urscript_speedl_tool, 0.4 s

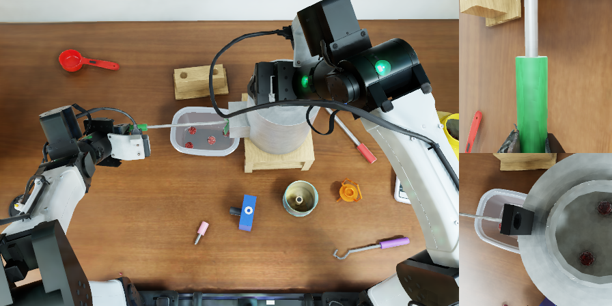R 80 576 328, -36 85 38, 93 31 19, 95. L -246 791 348, 29 69 67, 7 68 -73, 15. Camera 898, -1 94 35, 100 1 0

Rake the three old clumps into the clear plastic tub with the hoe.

speedl(in_tool([0.000, 0.000, 0.000, 0.00, 0.00, 0.00]), a=5) # right
rq_move(1) # right
speedl(in_tool([0.027, 0.000, 0.009, 0.00, 0.00, 0.00]), a=5) # left
rq_move(255) # left
